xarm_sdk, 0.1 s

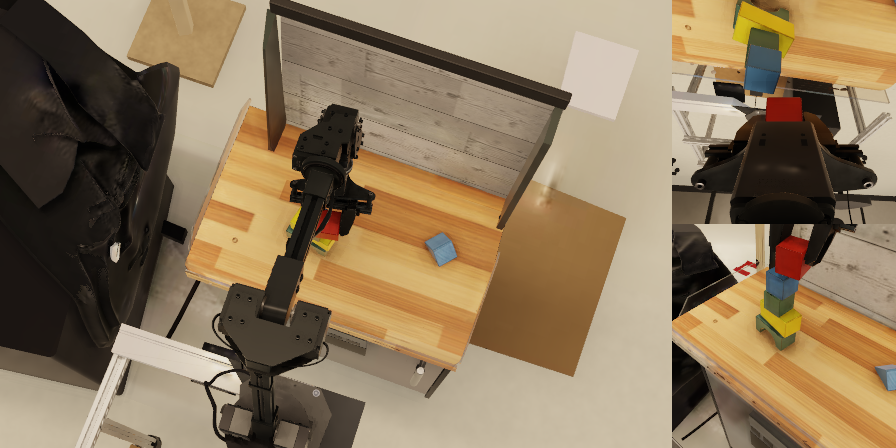R 258 7 160, -48 -7 -87, 15 -99 -1, 28. Camera -69 -110 1442, 25 8 -97, 31 -95 0
arm.set_servo_cartesian([258.1, 7.0, 160.5, -179.4, 29.1, 9.1])
arm.set_gripper_position(469)

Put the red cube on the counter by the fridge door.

arm.set_servo_cartesian([245.8, -50.3, 124.9, -180.1, 29.3, 3.5])
arm.set_gripper_position(0)
